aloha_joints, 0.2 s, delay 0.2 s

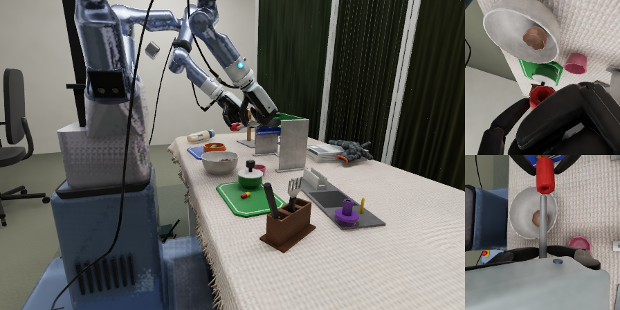R joints 107 -62 -1 -117 43 44 -30, 355 -75 158, -34 38 -86, 94 3 -35, 9, tips -11 81 128, -9 114 134, -16 85 83, -34 84 78, -53 89 76. L joints -87 -78 -6 -122 -11 69 11, 347 40 139, -17 -76 -62, 95 5 -31, 24, tips 20 71 127, 24 119 133, 23 85 77, 39 86 69, 57 92 62. Camera 102 -782 286, 27 92 -28, 96 -28 0
[-1.522, -1.363, -0.110, -2.127, -0.192, 1.202, 0.187, 0.23, 0.020, 0.071, 0.127, 0.024, 0.119, 0.133, 0.023, 0.085, 0.077, 0.039, 0.086, 0.069, 0.057, 0.092, 0.062, 1.872, -1.075, -0.025, -2.046, 0.752, 0.762, -0.520, 0.08, -0.011, 0.081, 0.128, -0.009, 0.114, 0.134, -0.016, 0.085, 0.083, -0.034, 0.084, 0.078, -0.053, 0.089, 0.076]

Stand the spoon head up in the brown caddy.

[-1.408, -1.517, -0.083, -2.116, 0.061, 1.386, 0.034, 0.01, 0.020, 0.071, 0.127, 0.024, 0.119, 0.133, 0.023, 0.085, 0.077, 0.039, 0.086, 0.069, 0.057, 0.092, 0.062, 2.091, -1.160, -0.104, -1.987, 1.087, 0.846, -0.708, 0.00, -0.011, 0.081, 0.128, -0.009, 0.114, 0.134, -0.016, 0.085, 0.083, -0.034, 0.084, 0.078, -0.053, 0.089, 0.076]
